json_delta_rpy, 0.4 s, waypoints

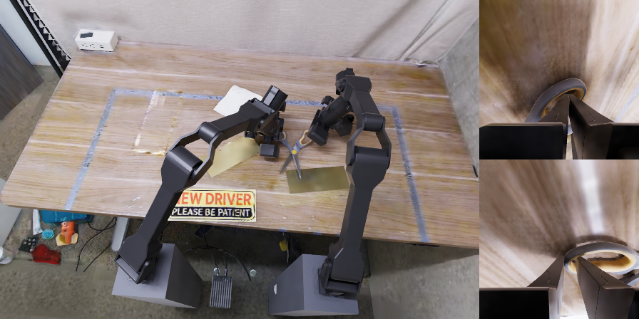R 479 -221 18, 5 36 -93, -92 37 10, 9. L 460 -114 15, 35 -45 -82, 90 -8 42, 0. Camera -103 3 838, 48 1 -88, 7 -100 2

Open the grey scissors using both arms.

{"right": {"position": {"x": -0.1, "y": 0.0, "z": -0.2}, "grip": 0.04}, "left": {"position": {"x": 8.6, "y": -29.7, "z": 0.9}, "rotation": {"roll": 0.2, "pitch": 0.0, "yaw": 0.2}}}
